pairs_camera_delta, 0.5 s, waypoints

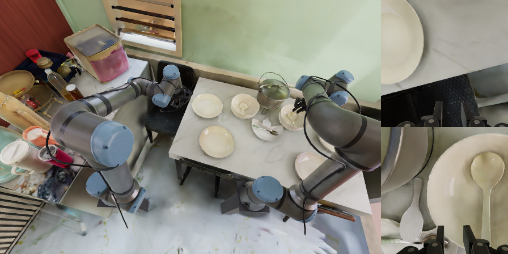R 687 -107 1089, -23 45 86, 92 39 4, 25. L -64 -145 1065, 10 38 92, -57 78 -26, 25. Camera 1019, 3 -52 -85

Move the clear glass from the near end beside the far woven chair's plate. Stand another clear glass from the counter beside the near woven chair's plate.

R: position x=-207 y=-19 z=-6 rotation rx=+0.8 ry=-11.1 rz=-18.8 grip=+1 | L: position x=-203 y=-43 z=-5 rotation rx=+0.5 ry=-8.1 rz=-13.3
